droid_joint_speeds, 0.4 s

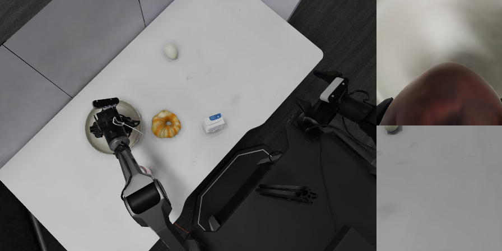R joints 3 -4 -27 -2 63 1, 101 -311 240, 87 0 -49, 1 -100 2, 100. L joints -19 130 -108 9 65 16, 472 193 73, 13 9 -99, -57 -81 -15, 71. Camera 161 141 1138, 12 -13 -98, -72 -69 0

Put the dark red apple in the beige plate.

[0.00, 0.00, 0.00, 0.00, 0.00, 0.00, 0.00, 0.00, 0.04, 0.10, 0.01, -0.13, -0.02, 0.39]
